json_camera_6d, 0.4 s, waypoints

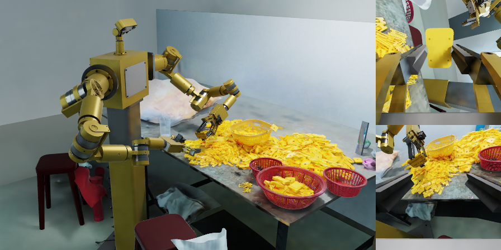R 22 102 1771, 58 8 81, 70 45 -55, 90. L 75 53 1961, -57 63 -53, -48 -78 -41, 46. Camera 873, 0 -94 -34
{"right": {"position": [0.022, 0.102, 1.771], "rotation": [0.405, -0.891, -0.207, 0.703, 0.448, -0.553], "gripper": 0.090}, "left": {"position": [0.075, 0.053, 1.961], "rotation": [0.670, -0.014, -0.742, -0.475, -0.776, -0.414], "gripper": 0.046}}

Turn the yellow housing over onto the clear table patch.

{"right": {"position": [0.027, 0.095, 1.792], "rotation": [0.344, -0.909, -0.235, 0.750, 0.416, -0.514], "gripper": 0.090}, "left": {"position": [0.075, 0.050, 1.953], "rotation": [0.733, 0.007, -0.680, -0.384, -0.821, -0.423], "gripper": 0.040}}
